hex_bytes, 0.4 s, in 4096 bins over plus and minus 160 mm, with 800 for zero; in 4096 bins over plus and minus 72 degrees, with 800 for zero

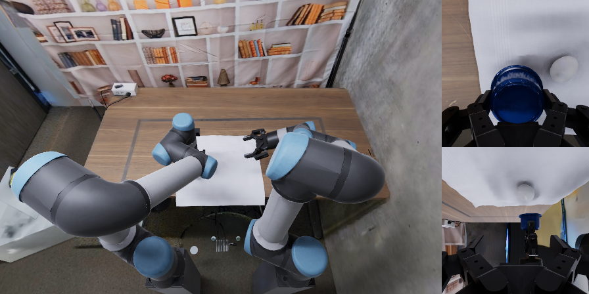R 104 900 614, -90 43 0, 0 0 -100, 85. L -140 954 567, 0 100 0, 100 0 0, 63. Camera 1062, 0 82 57, 100 1 0

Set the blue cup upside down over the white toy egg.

7FF7FB8008008008000037F2887807800800800B9D
